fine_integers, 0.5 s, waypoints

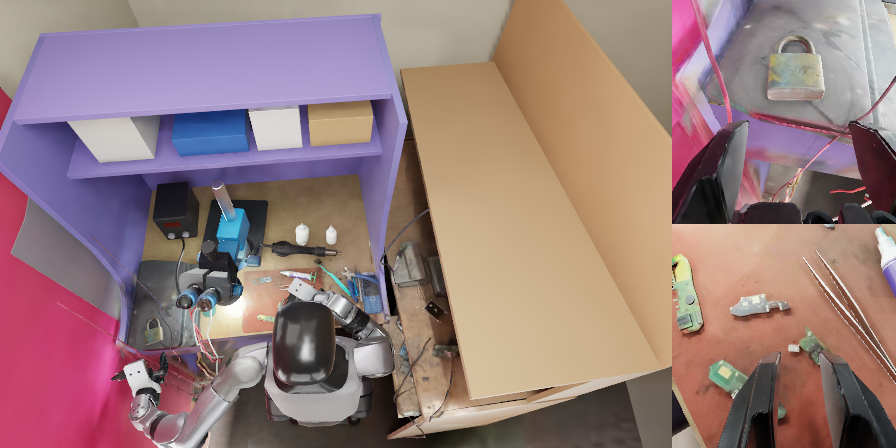R 227 58 30, 31 57 -76, 87 -49 -1, 21. L 53 449 64, 87 23 -44, 26 -97 1, 57. Camera -181 -48 1204, 50 -1 -87, -1 -100 0
22693,5813,3006,-22866,-13418,-8428,2093,5319,44920,6382,-25350,-3365,-15874,5694

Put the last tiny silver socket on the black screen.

22541,6621,2075,-22553,-13789,-8322,2124,5336,44937,6410,-25320,-3339,-15897,5782
